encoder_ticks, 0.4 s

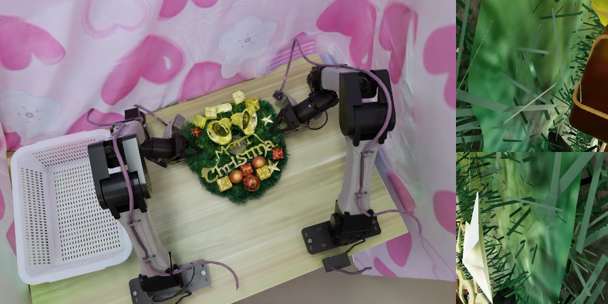R joints -11 132 75 -61 -53 -36, 322 -154 20, -12 84 -53, 14 -52 -85, 16. L joints -2 129 72 -47 57 19, 323 78 18, -17 -83 -53, -13 -52 85, 14. Camera -6 73 1054, 28 -7 -96, -28 -96 -1
1925,3547,2906,1358,1442,1636,16,2027,3519,2865,1511,2693,2261,14

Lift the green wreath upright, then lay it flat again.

1913,3551,2920,1332,1447,1617,35,2041,3521,2878,1480,2690,2283,35
